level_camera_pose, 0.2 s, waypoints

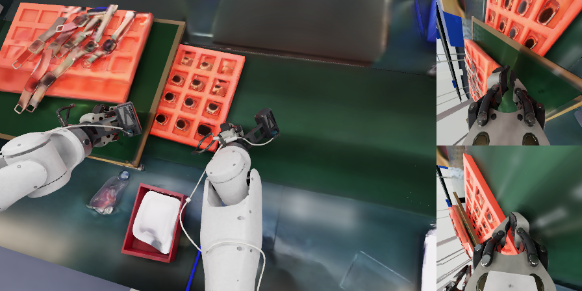R -50 705 262, -5 69 73, 36 69 -63, 0. L -315 605 273, 27 68 68, 16 66 -73, 0. Camera 710, -12 95 29, 99 12 0
R487676316495569573536569437000 L421651318527568568516566427000

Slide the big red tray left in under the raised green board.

R479676317492568573538570439000
